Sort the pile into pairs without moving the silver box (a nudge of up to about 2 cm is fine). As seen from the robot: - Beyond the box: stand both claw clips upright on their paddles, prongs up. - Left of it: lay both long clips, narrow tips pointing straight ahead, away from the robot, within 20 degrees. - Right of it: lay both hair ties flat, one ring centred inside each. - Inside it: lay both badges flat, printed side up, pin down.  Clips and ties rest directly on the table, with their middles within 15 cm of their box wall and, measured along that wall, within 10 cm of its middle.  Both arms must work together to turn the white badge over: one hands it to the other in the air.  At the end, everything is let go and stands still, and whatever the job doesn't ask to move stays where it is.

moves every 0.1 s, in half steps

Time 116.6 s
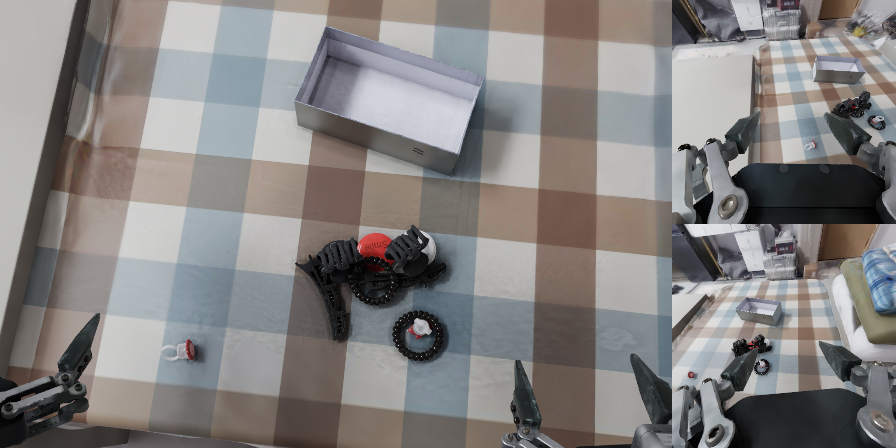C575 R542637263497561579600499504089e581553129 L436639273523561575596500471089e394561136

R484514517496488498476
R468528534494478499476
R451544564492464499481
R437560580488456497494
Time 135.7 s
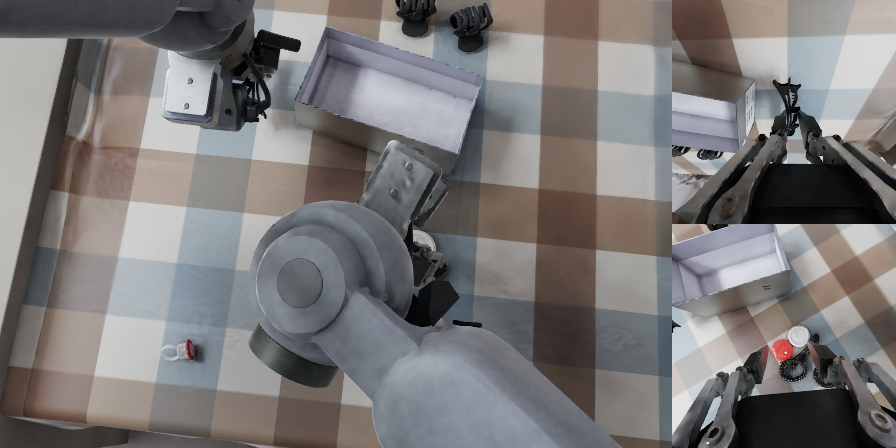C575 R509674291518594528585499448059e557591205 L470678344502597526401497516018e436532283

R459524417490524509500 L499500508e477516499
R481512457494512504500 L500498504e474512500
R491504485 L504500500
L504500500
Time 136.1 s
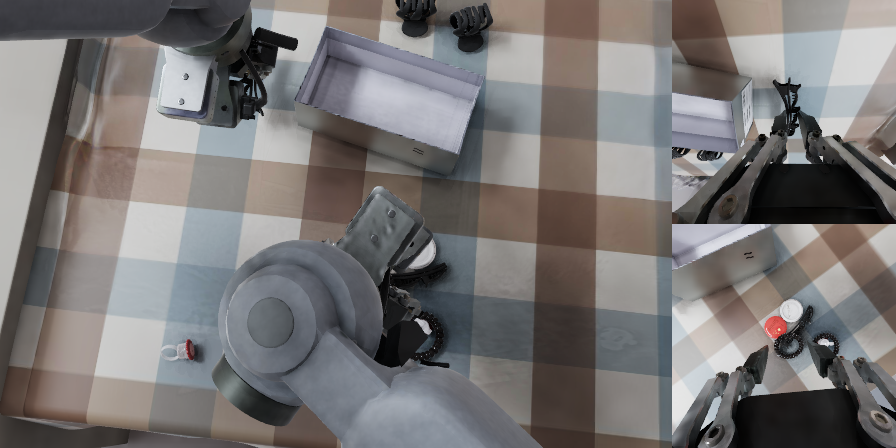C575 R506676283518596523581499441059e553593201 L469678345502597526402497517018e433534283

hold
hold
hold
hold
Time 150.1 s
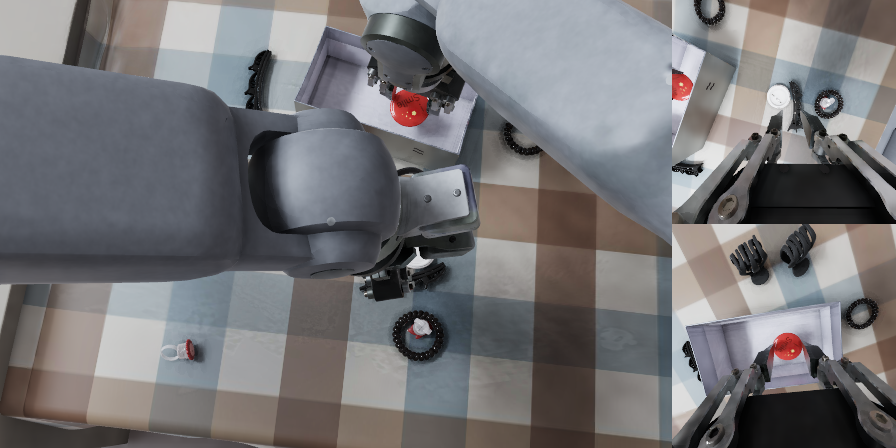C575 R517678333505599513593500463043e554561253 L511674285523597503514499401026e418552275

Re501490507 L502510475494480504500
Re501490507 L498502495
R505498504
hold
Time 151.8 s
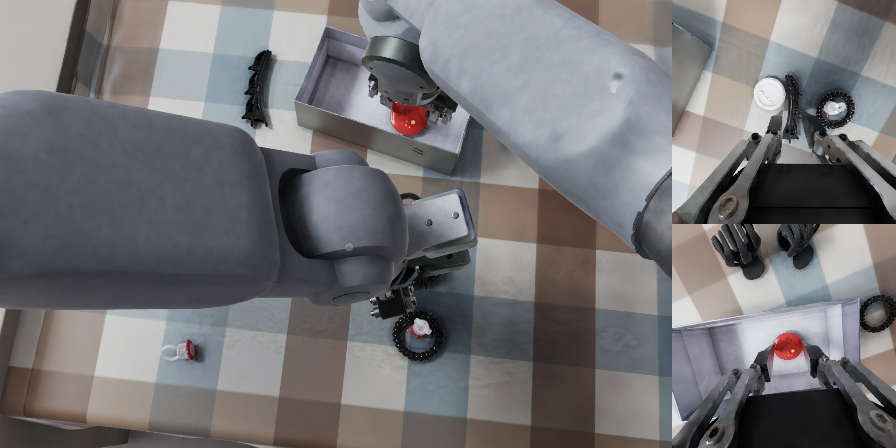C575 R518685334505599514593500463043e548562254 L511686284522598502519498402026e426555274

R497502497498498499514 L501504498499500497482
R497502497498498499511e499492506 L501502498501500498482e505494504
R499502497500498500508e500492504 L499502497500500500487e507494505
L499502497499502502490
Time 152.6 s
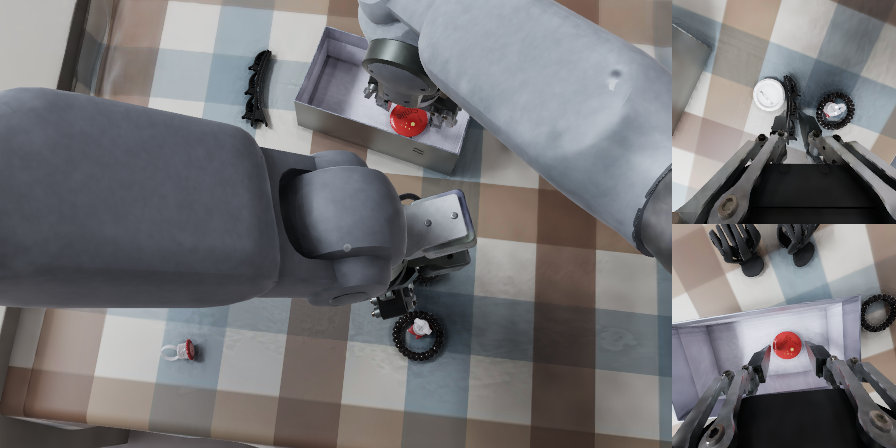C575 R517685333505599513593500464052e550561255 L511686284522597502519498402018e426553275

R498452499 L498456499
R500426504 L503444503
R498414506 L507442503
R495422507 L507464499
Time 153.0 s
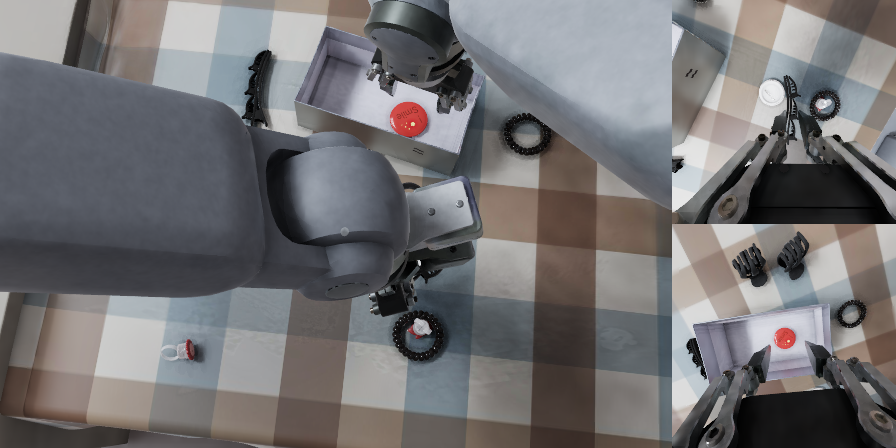C575 R518672332506599513593499464052e558557255 L511677284522598502519498402018e423549277

R493434506 L506484501e513470514
R497464503 Le517476512
R499486502 L499498506
hold
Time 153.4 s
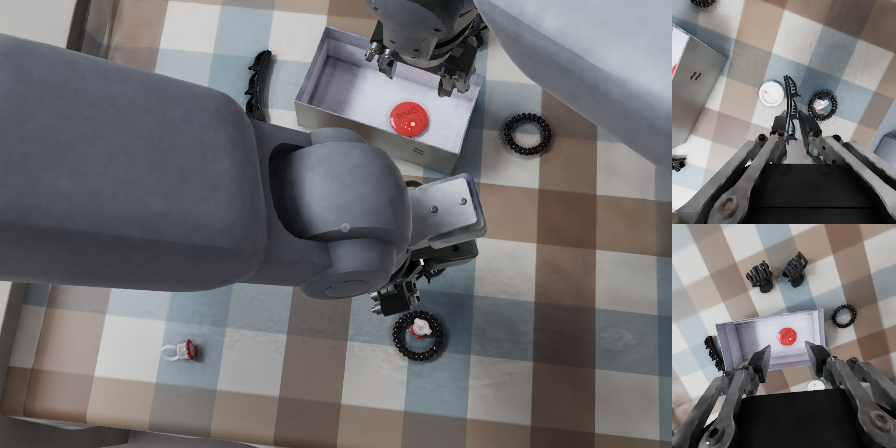C575 R517665333505599513593500464052e562554255 L511676283522598502519497402018e424546278

hold
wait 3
L482492523499488502490
L462486543499474502490
L433474580498458504490
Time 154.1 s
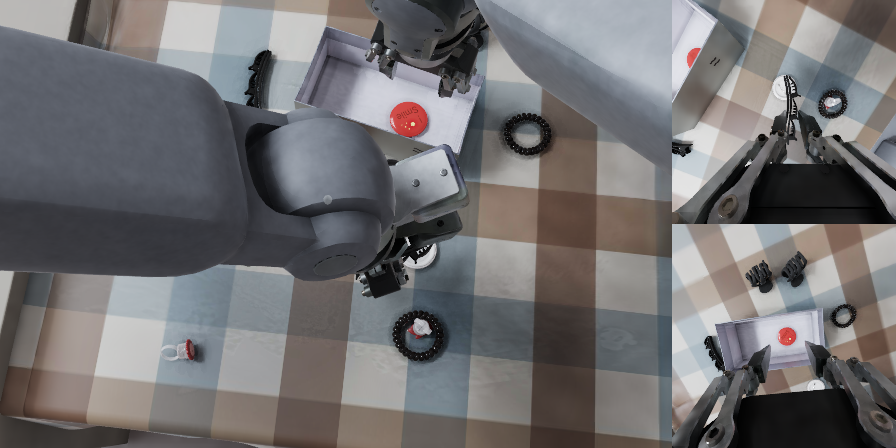C575 R517665333505599513593500464052e562554255 L505674289521598504532497405018e420545279

L418468595497448503490e443470506
L415464607499444502490e447464508
L414464609502446505490
Re499488508 L414472604501446503490
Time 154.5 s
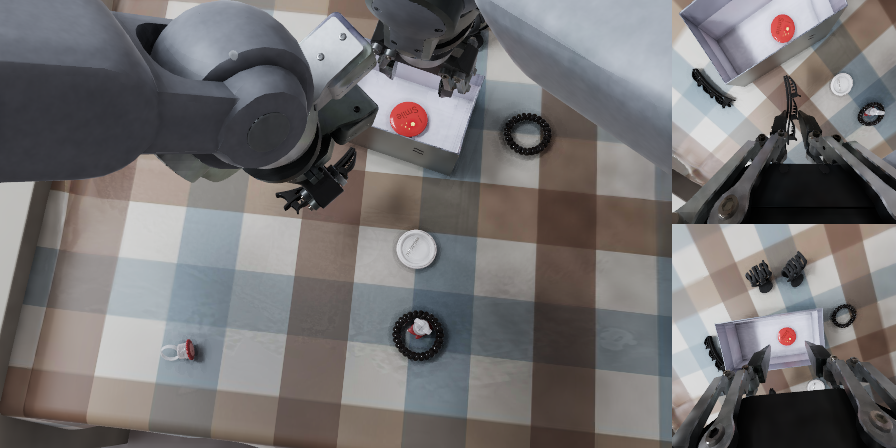C575 R517665333505599513593500464052e562554255 L489668309515598510566497425018e409540279

Re499488508 L416476603502446501490
R503500468501490498511 L413500602504446500490e477492497
R500502430498482499511 L415522601504446500490e494502498
R500510378496472500509 L408548598504448502490
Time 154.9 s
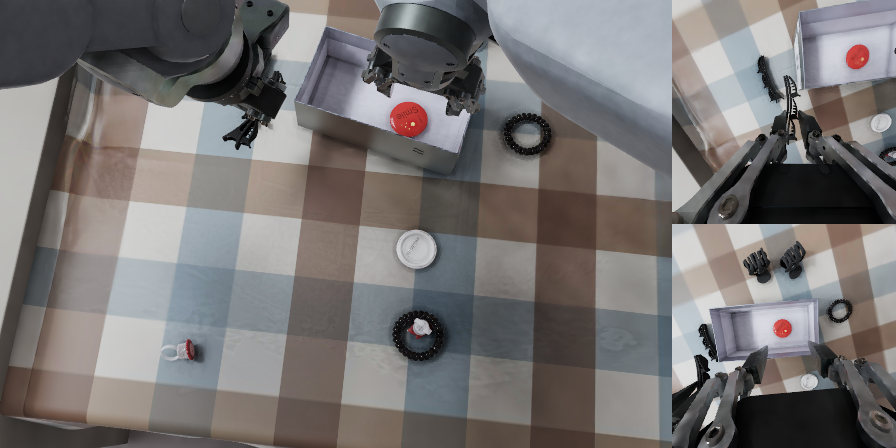C575 R518665325504599514596500472061e569553252 L473669328511598517589498455018e405540278

R499514351495466502500 L408560602504446500490
R498522334493464501500 L427554580504456500490
R496528331493464501500 L441542562504466500490
R494538332492464503500e558512436 L471522531501482498490
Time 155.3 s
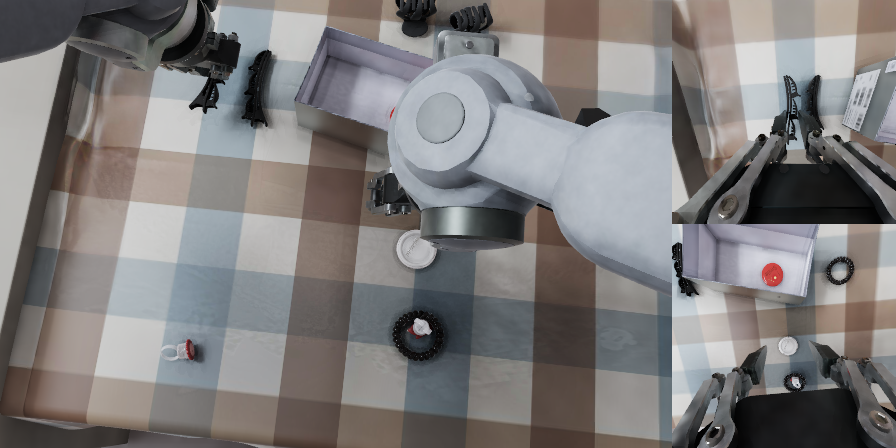C575 R518668297502599513600499496063e584553241 L460678343506597522598498481018e408547276

R499544334493464501500e549516436 L489508510
R496542357493472501500
R495534380491478501500
R496520433495488502500
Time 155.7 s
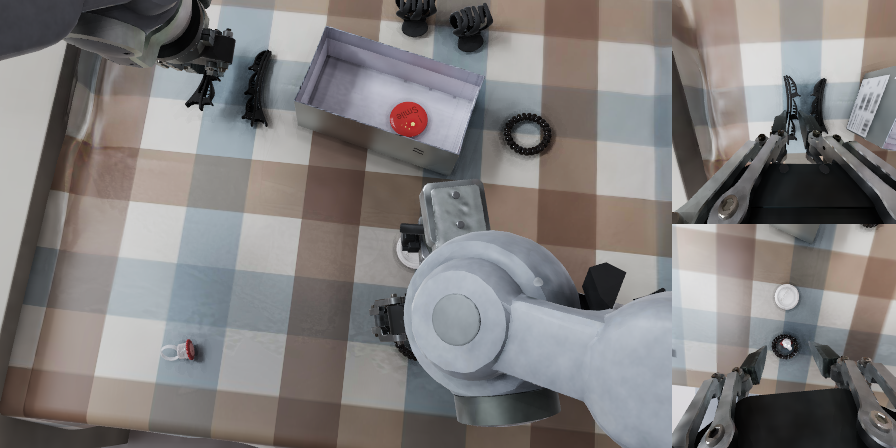C575 R518675274499599510599499515063e590555233 L460678343506597522598498482018e409548275

R498510469 Le502492505
R500504489 Le502492505
R499502493 L497498503
R499502493 L498500504
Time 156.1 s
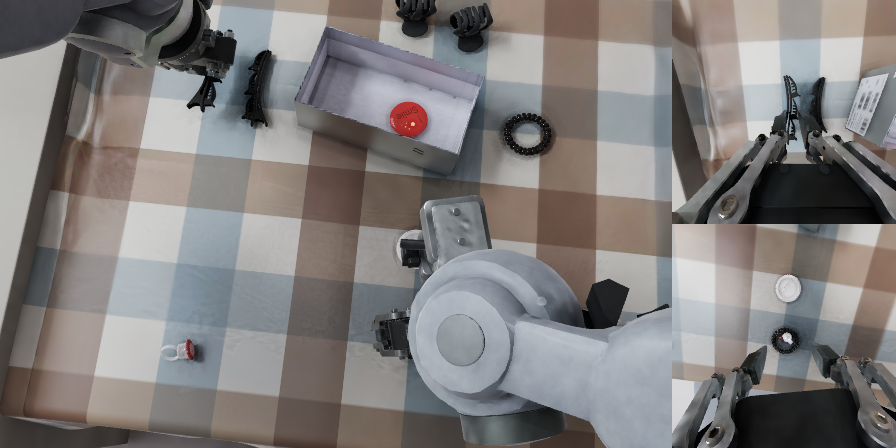C575 R518676272499600510599500516063e591555232 L460678343506598521598498482018e410548276

R499502493
R500502496
hold
hold
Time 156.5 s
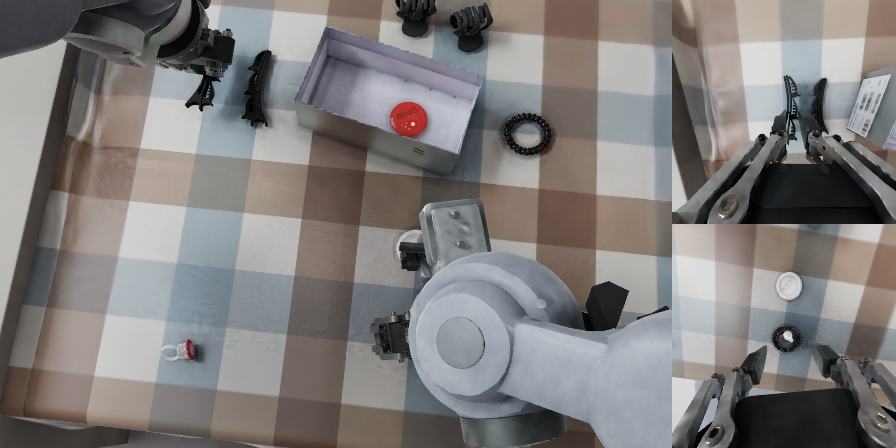C575 R518676271498600509599500516063e591555232 L460679343506598521598498482018e410548276

hold
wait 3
R500520500 L498516499
R498540499 L497534501
R499548497 L493538497
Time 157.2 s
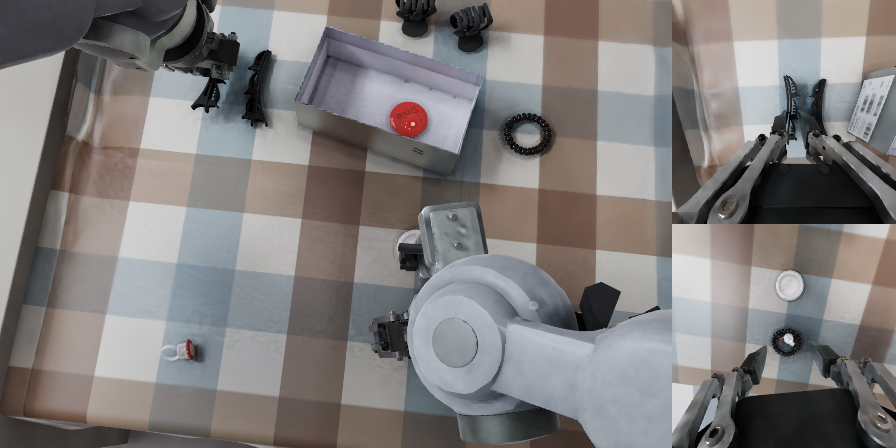C575 R517680272498600510599500516063e589556232 L461682344507597521598497482018e412549275

R500546496 L490532498
R501534498 L493522501
R502524496 L496516500
R499512497 L494510498
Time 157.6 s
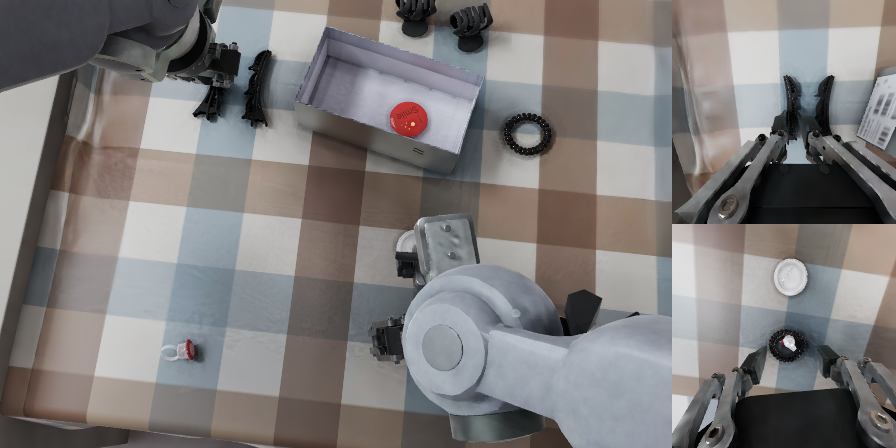C575 R518686271498600509599500516063e587559232 L460686344507597521598497482018e415552274

R499508497 L494504499
R498504499500500500479 L496502498502502501514
R500502500498500499479e496496509 L496502498502502501507
R500502500500500500484e496496509 L497502497
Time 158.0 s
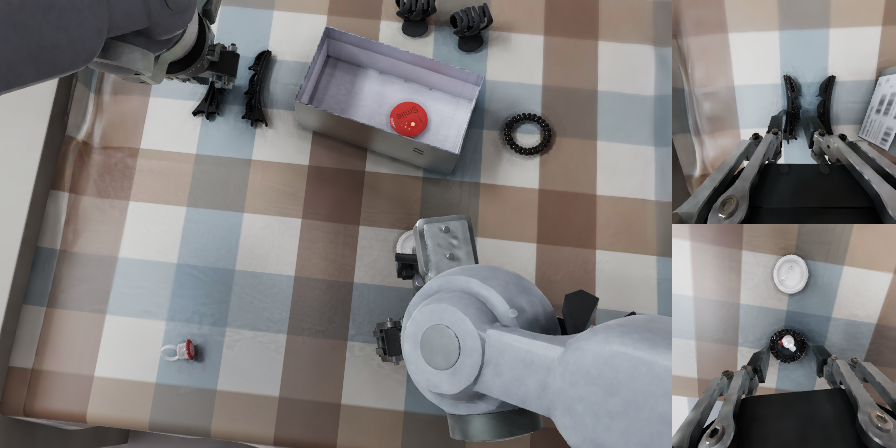C575 R517686271498600509599500515053e586559233 L460686344507597522598497482025e415552274

R500502500500500500490
R501500498500500500490
R501500498500500500490
R500474500 L499478497
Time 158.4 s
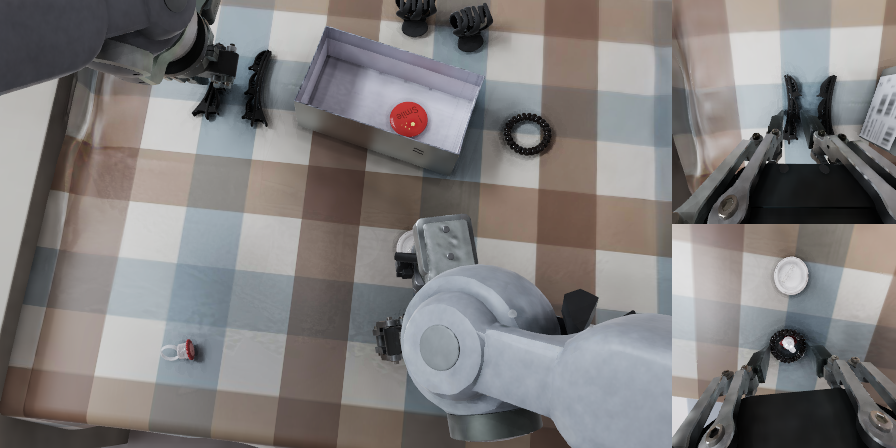C575 R518686271499600509599500515053e587558233 L459686343506597522598498482025e414551275

R500448500 L501454498
R498434504 L505440504
R495434507 L512440503
R496460505 L510466498
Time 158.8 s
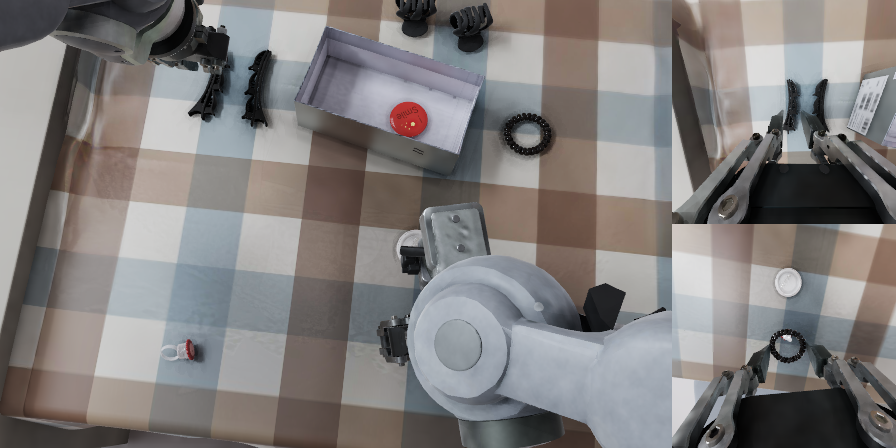C575 R518676270499600509599500515053e590554233 L459676344506597522598498482025e407546276

R495482507 L509486499
R498496504 L503498497
hold
R499496502
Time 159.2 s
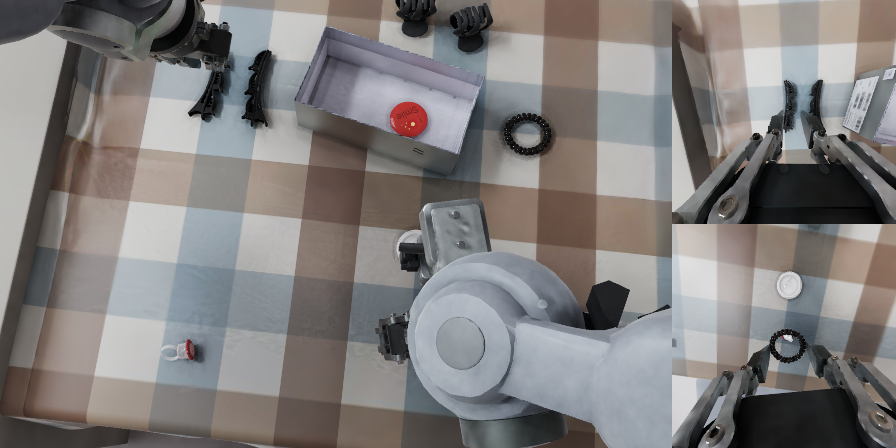C575 R517675271498600509599500516053e591554233 L459675343506597522598498481025e407545276

R499496502
hold
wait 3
R520498530
R539496560
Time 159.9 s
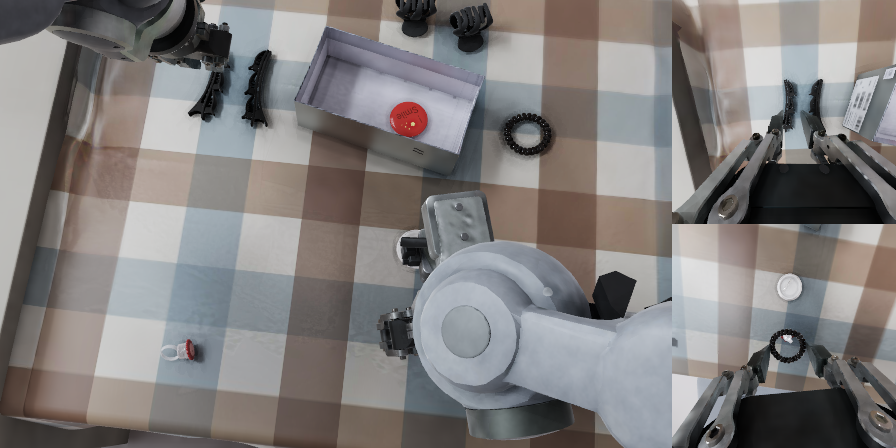C575 R519674273498600508599501516053e591552234 L459675343506597522598498481025e407545276

R572498607
R585502630
R596510641
R593516638
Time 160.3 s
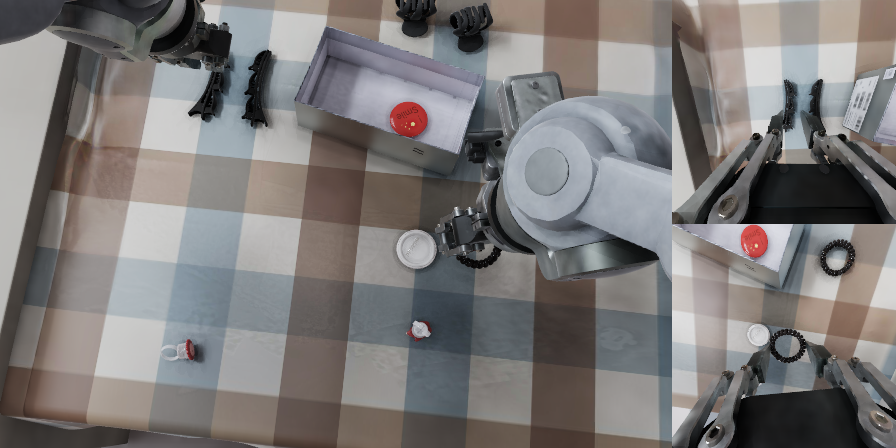C575 R534675297497600508599501516053e590548239 L459675343506597522598498481025e407545276

R582530618e459482554
R575540604e449488559
R550548561
R529548523
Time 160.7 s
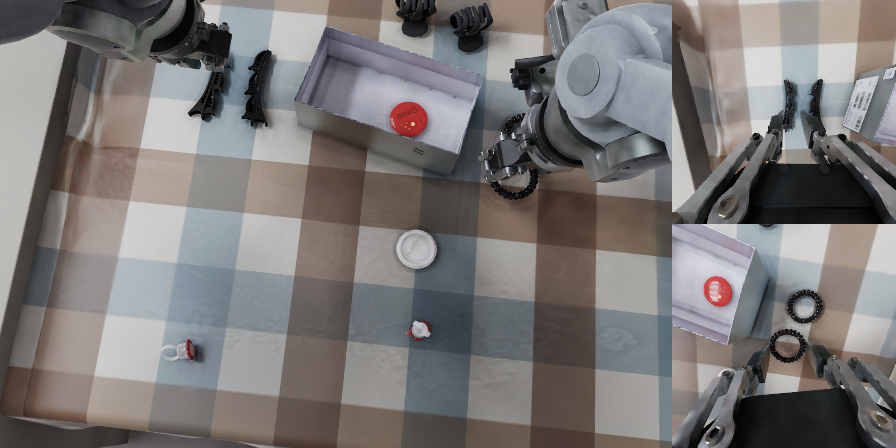C575 R545682314498600510599501515053e583546247 L459675343506597522598498481025e407545276

R507536499
R503524493e481492520
R503512497499500497514e487486520
R506504501500498496510
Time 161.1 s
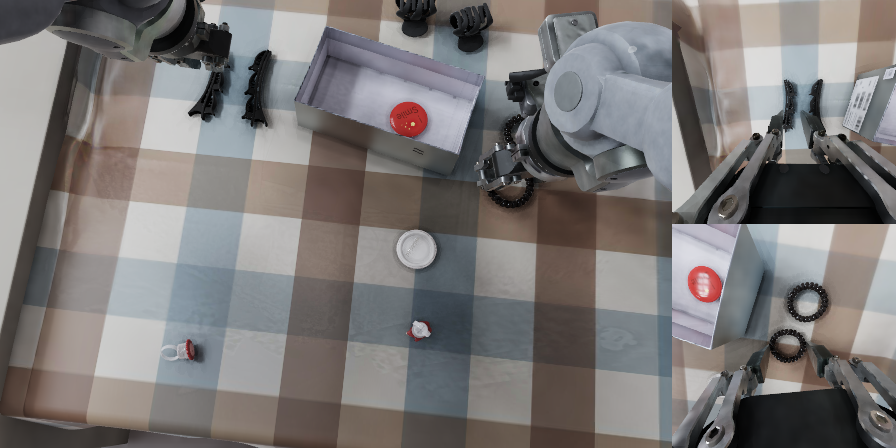C575 R545686313498600509599500515058e579547249 L459675343506597522598498481025e407545276

R504500502501498498508
hold
hold
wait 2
R500476500
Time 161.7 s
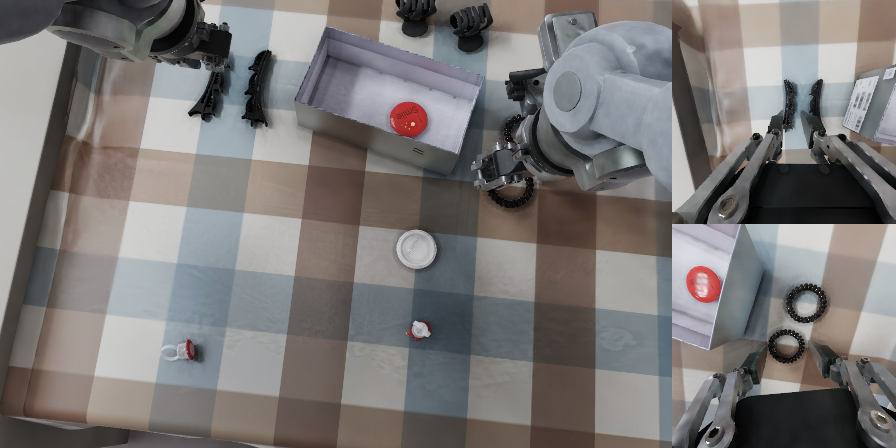C575 R545686313499600509599499516062e580546250 L459675343506597522598498481025e407545276

R500452500
R499440502
R496442505e519448511
R495466502e508462512
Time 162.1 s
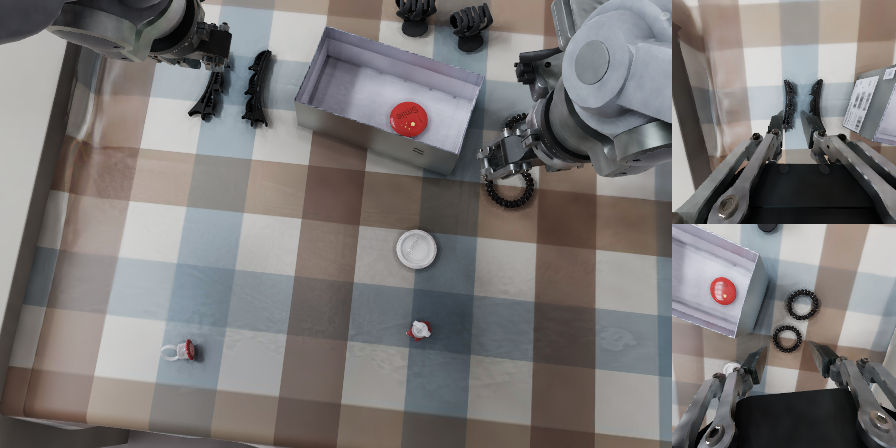C575 R545677313498600509599500515062e584540250 L459675343506597522598498481025e407545276

R505486504
R503500497
hold
hold
hold
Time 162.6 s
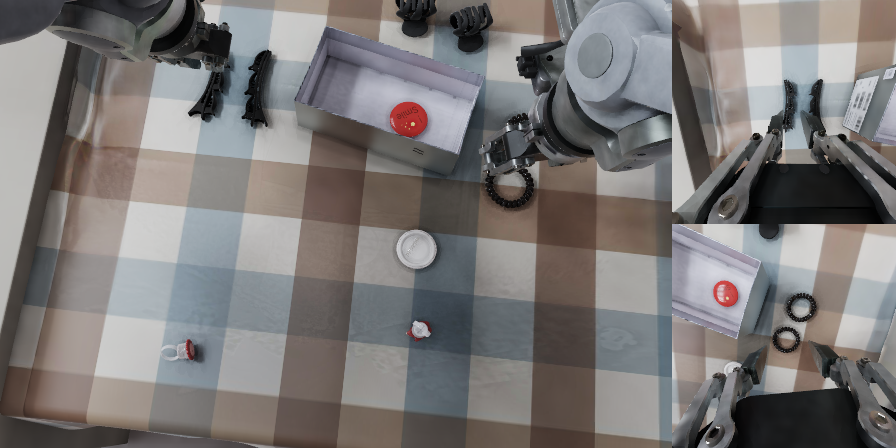C575 R545675314499600509599500516062e585537250 L459675343506597522598498481025e407545276

R481494468500488500461
R461488440500474500461
R433484402497458501470
R420480383497450501489e514460504
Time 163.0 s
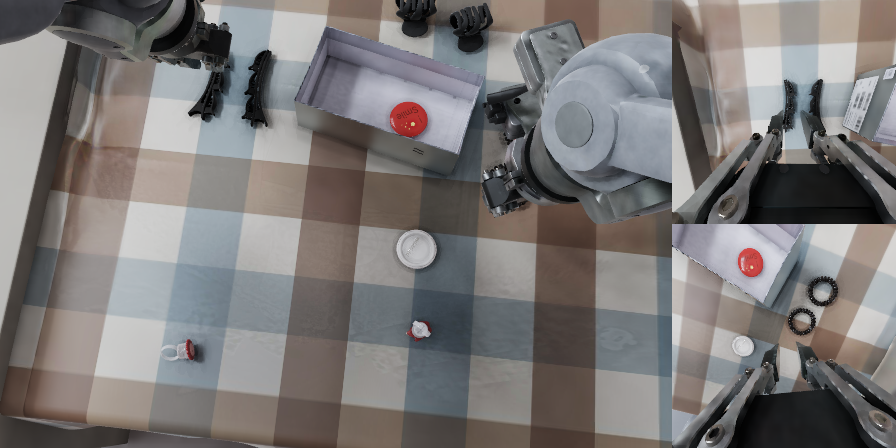C575 R537673301498600509593499536025e587535249 L459675343506597522598498481025e407545276

R409488367499444502500e501466513
R411496364499442502500
R423504380497452501500
R438506406497462501500
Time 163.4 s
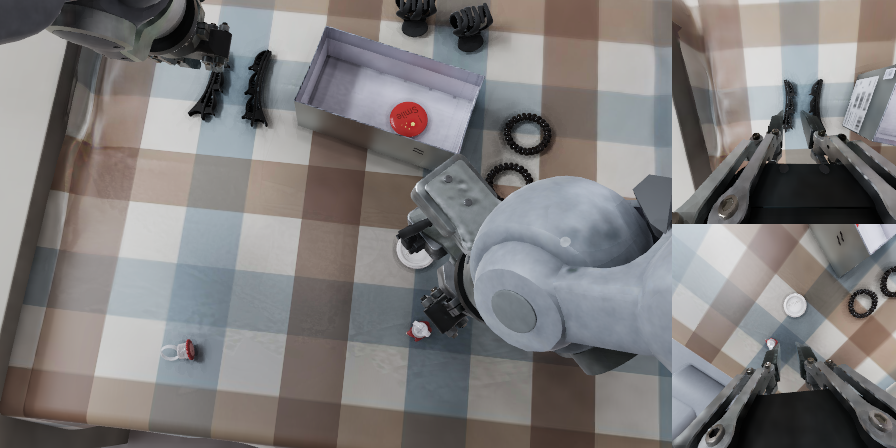C575 R521672278494600508575499567024e586531251 L459675343506597522598498481025e407545276

R467504451497480501500e478492521
R487502479497494501500e485490515
R501498503
R498498504
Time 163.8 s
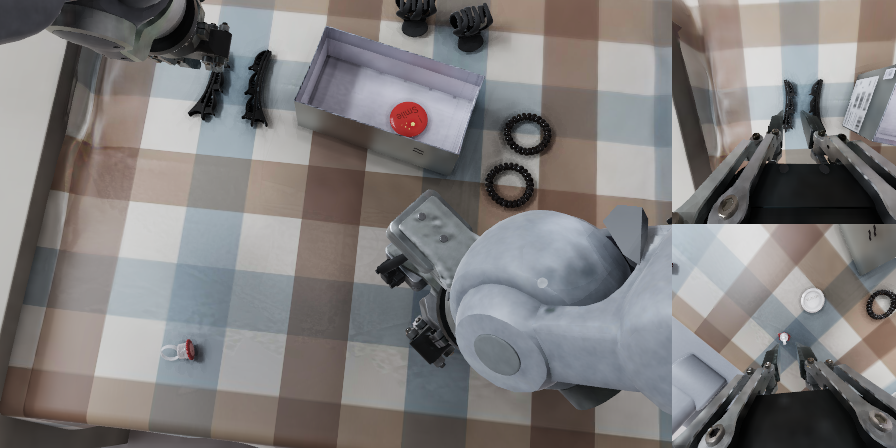C575 R518673273494600506571500571024e584530254 L459675343506597522598498481025e407545276

hold
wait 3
R497514497500490500500
R492530492500480500500
R497546492501484498500
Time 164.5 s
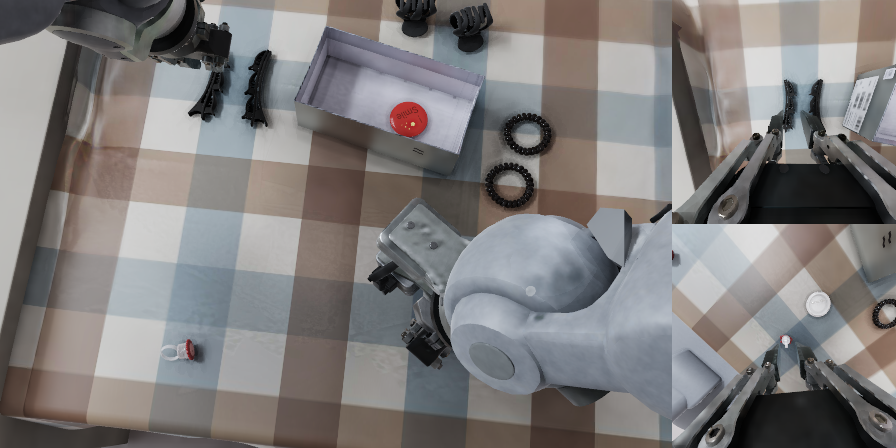C575 R517676273493600506565500576024e581531255 L459675343506597522598498481025e407545276

R501554494501492498500e460518522
R502542494e463510521
R505528498
R504514502498500499476
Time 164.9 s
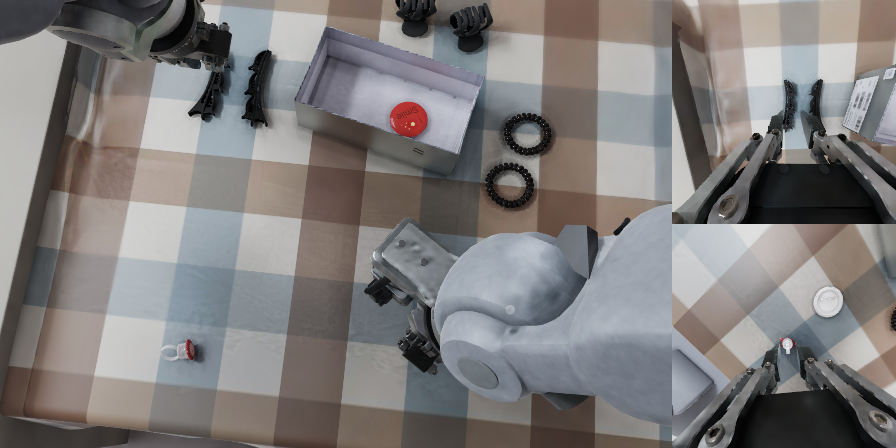C575 R517683273493600506563500578020e576534258 L459675343506597522598498481025e407545276

R503506499498500499476
R503502499500500500485
hold
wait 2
R501480498
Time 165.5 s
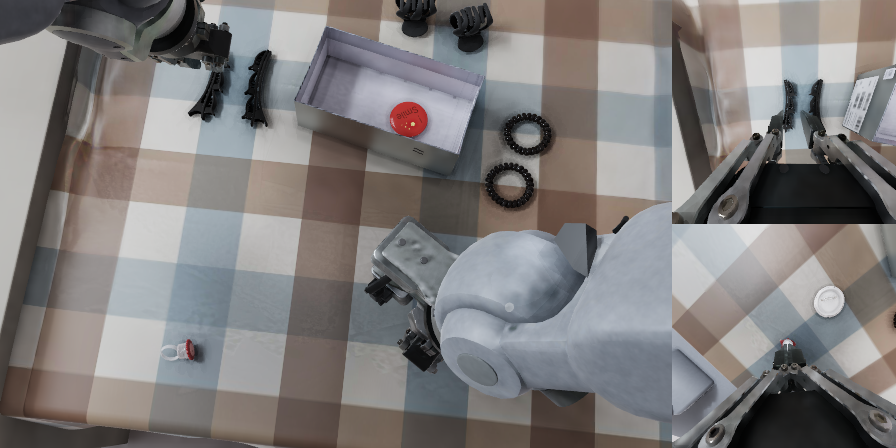C575 R517683272493600506563500578003e576533258 L459675343506597522598498481025e407545276

R501456498
R499444502
R498444506e503448512
R496466505e494462513
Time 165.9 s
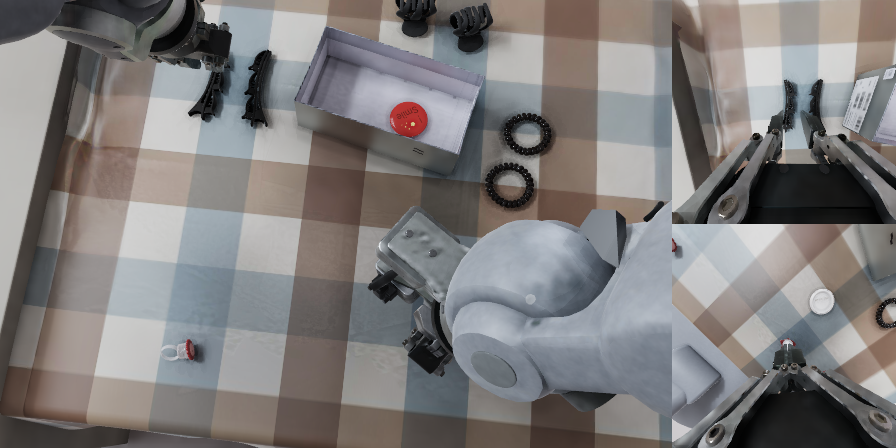C575 R517674272493600505563500577003e578527258 L459675343506597522598498481025e407545276

R499486506
hold
hold
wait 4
R514498523500506500498
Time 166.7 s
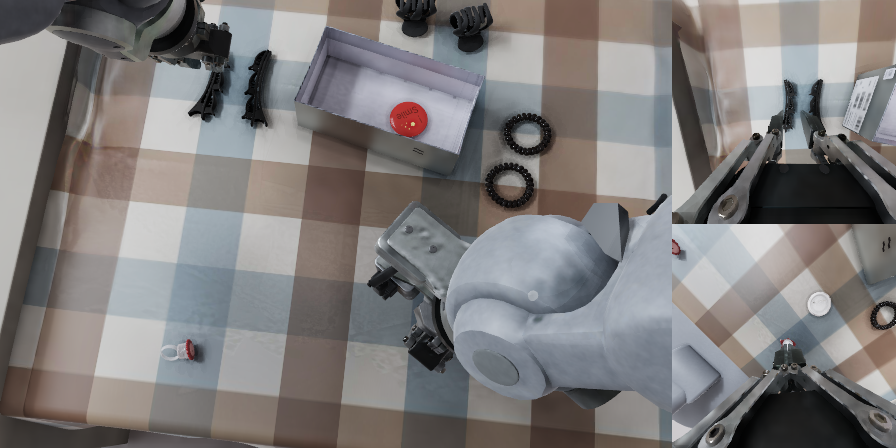C575 R517673273493600505563500577003e578525259 L459675343506597522598498481025e407545276

R528496547500512500498
R552492587501520498498
R564490615503526499498
R571494628503528499498
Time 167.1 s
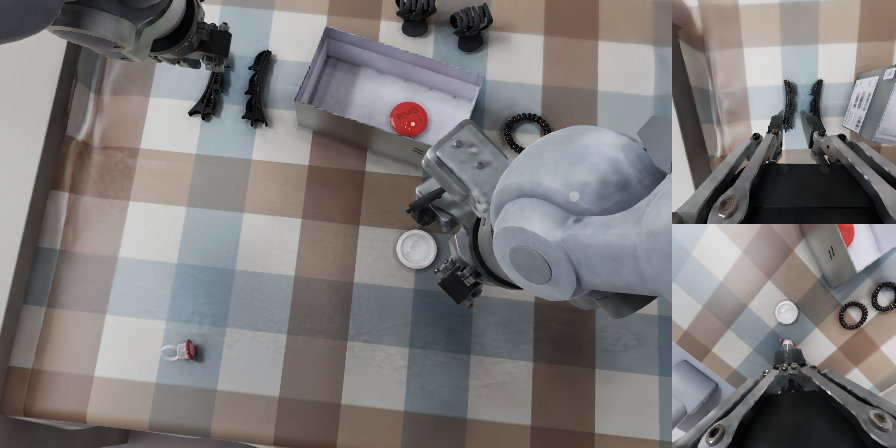C575 R526672288494600506573501568003e579523259 L459675343506597522598498481025e407545276

R573498623503528499498e490492509
R572506622503526499498e479502513
R572510620503524497498
R575518619502528496498
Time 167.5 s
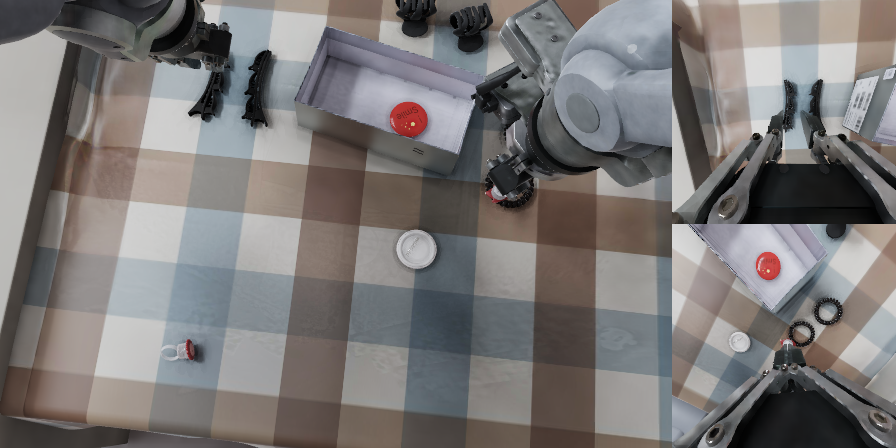C575 R540673311495600507585500553003e576524261 L459675343506597522598498481025e407545276

R571524618501528498498
R558522599503522499498
R546518574503516499498
R523512534500508500498e470520509
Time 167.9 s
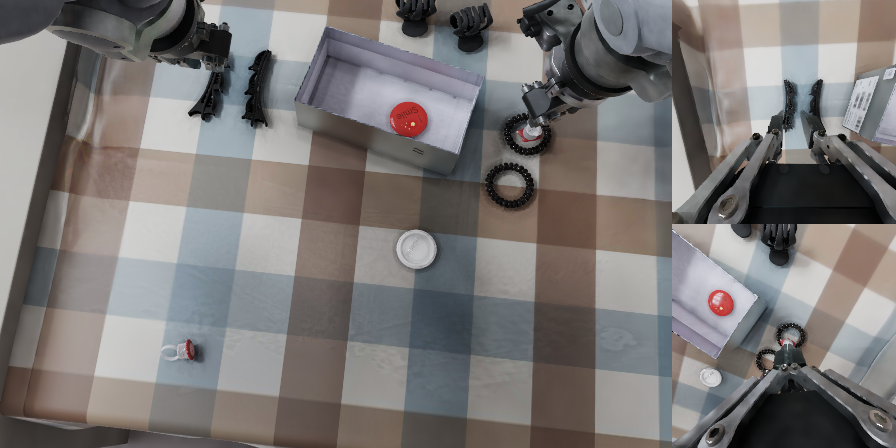C575 R550677328496600508591500541003e569532262 L459675343506597522598498481025e407545276

R510504513e484504506
R504502500
R504498502
R502498501
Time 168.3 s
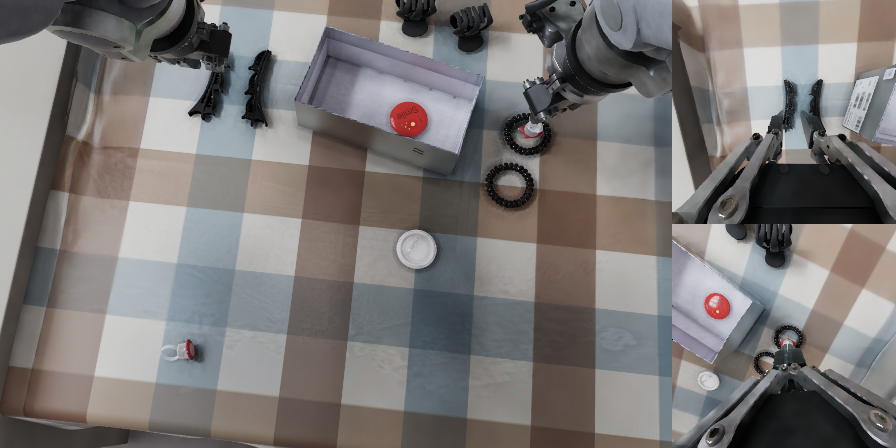C575 R550677328496600508591500541003e567532263 L459675343506597522598498481025e407545276

R502500501
hold
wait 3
R502518501
R505536504
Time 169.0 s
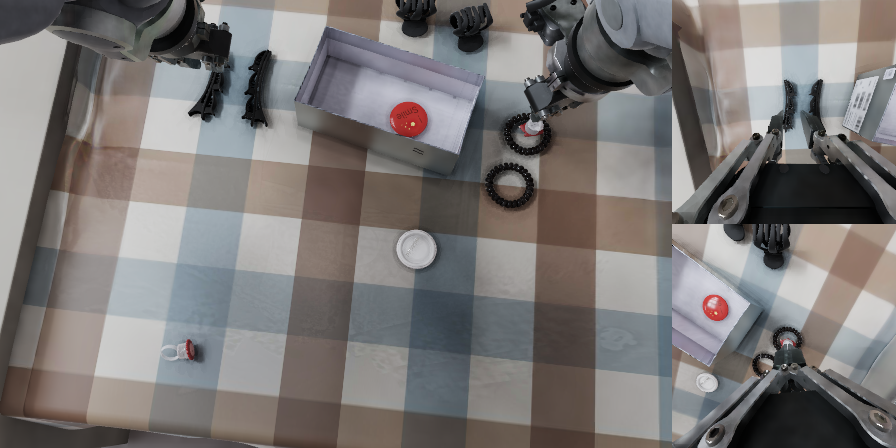C575 R551679329496600508591500541003e566533263 L459675343506597522598498481025e407545276

R504538502
R503528499
R500512500500502500518
R499504502500500500518
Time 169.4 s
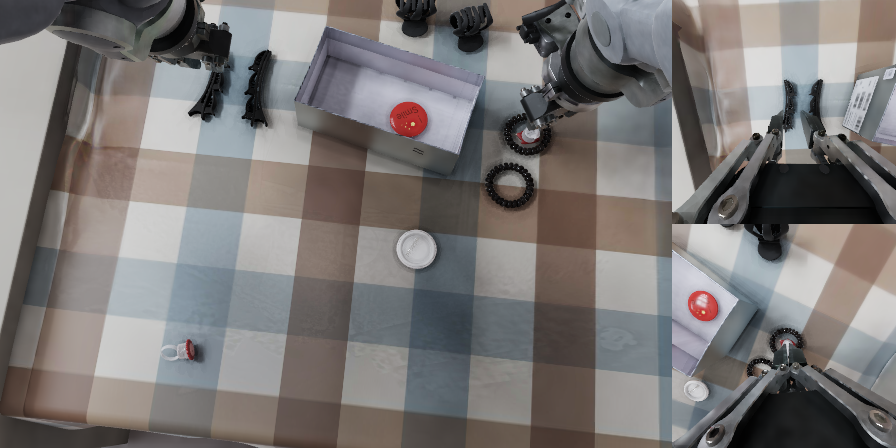C575 R551683329496600508591500541010e563538263 L459675343506597522598498481025e407545276

R499502502500500500515
R498500499500500500505
hold
hold
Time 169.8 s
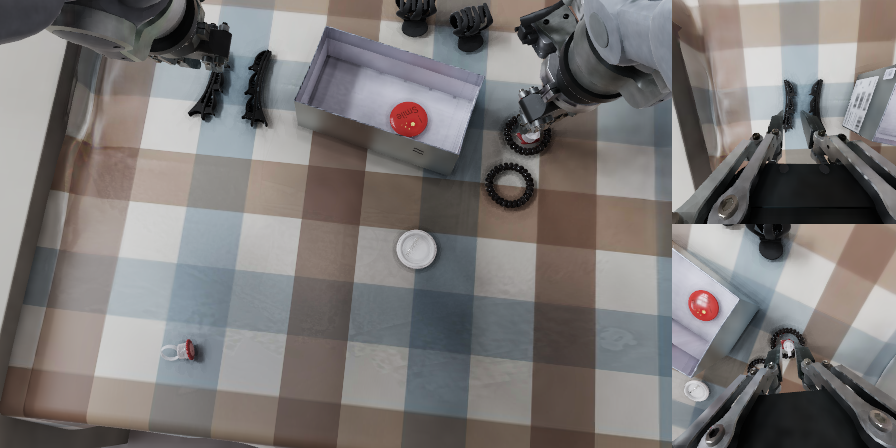C575 R551684329496600508591500541020e563538263 L459675343506597522598498481025e407545276

hold
R501476503
R501452503
R500438504
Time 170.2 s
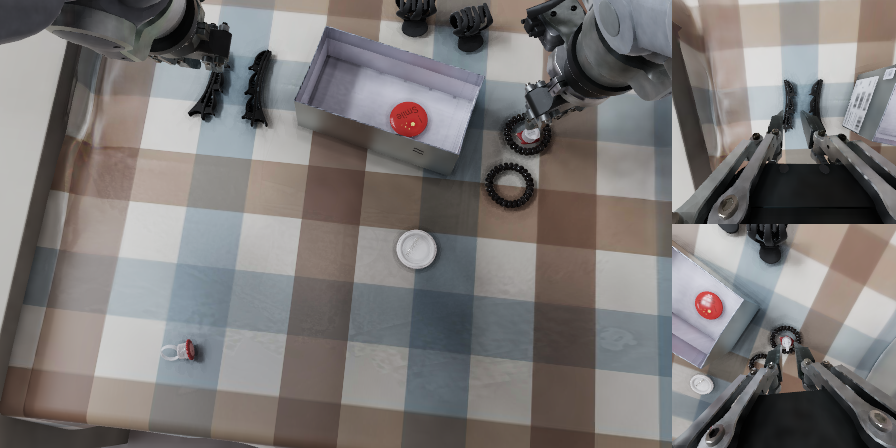C575 R552678329497600508591499541020e566534263 L459675343506597522598498481025e407545276

R497440503e517436512
R494464499e502458510
R502486501
hold
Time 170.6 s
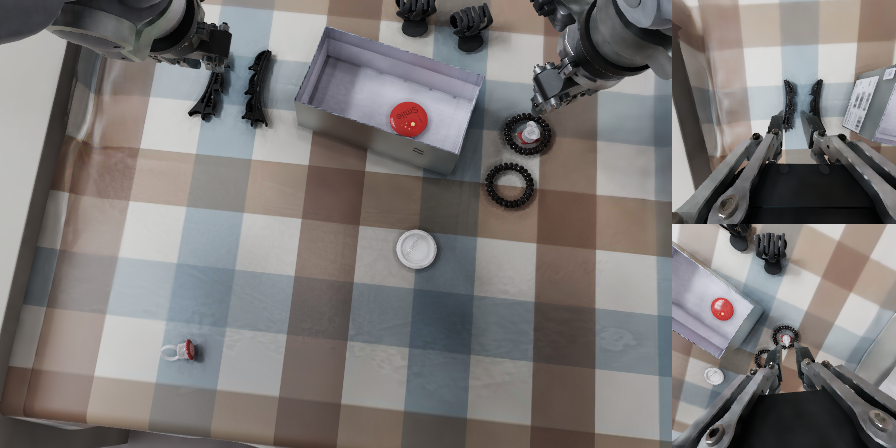C575 R551672329496600508592500540020e568526264 L459675343506597522598498481025e407545276

hold
hold
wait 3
R472492484504502502528
R444486467506504502528
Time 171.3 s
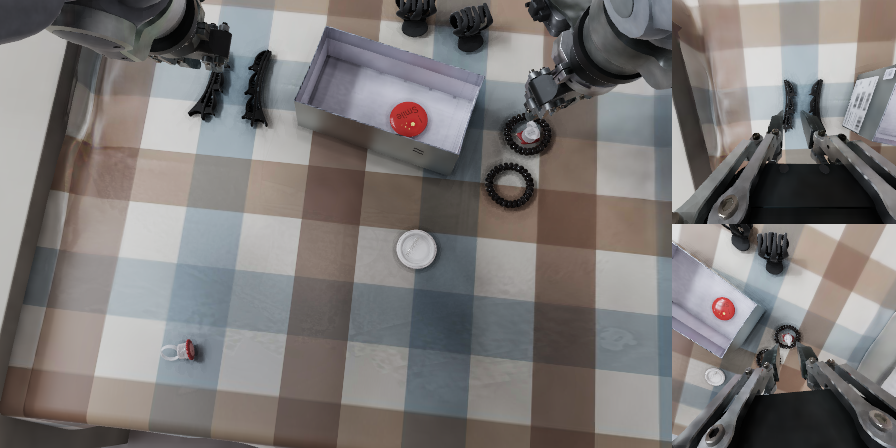C575 R549672327497599510592498539034e569525264 L459675343506597522598498481025e407545276

R403476441508504506521
R382470430512504507506
R365482414511504509500
R361496412511504509500
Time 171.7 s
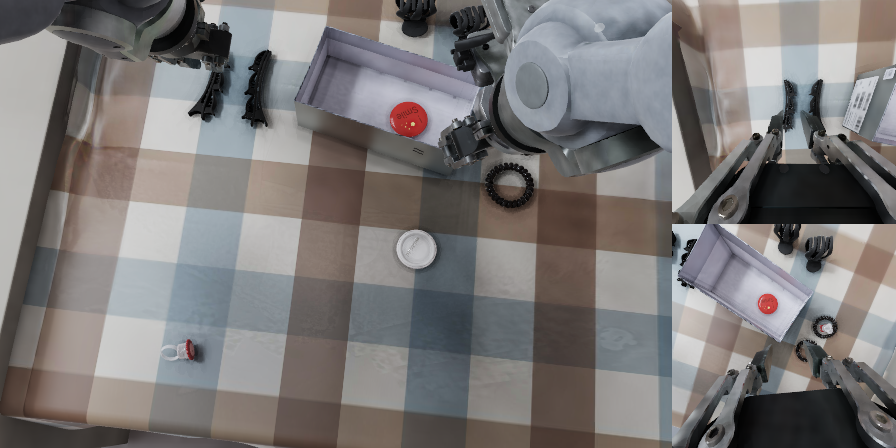C575 R528668315495598521594497535047e573521263 L459675343506597522598498481025e407545276

R362506410509504508500
R365512409509504508500
R366512412509504508500e476566496
R369512411509506508500e470578494
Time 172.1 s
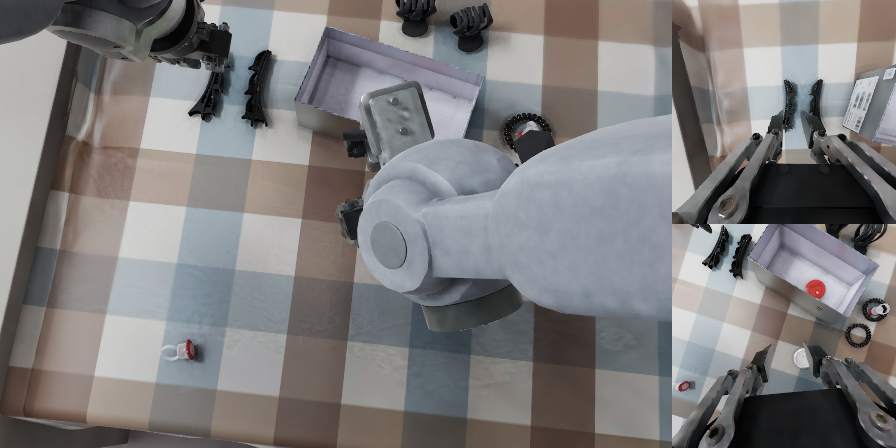C575 R504669300493595530595498530047e568530263 L459675343506597522598498481025e407545276

R366512412509506508500
R364514411510504507500
R365514414513504506500e432600482
R362516410513504506500e430614466
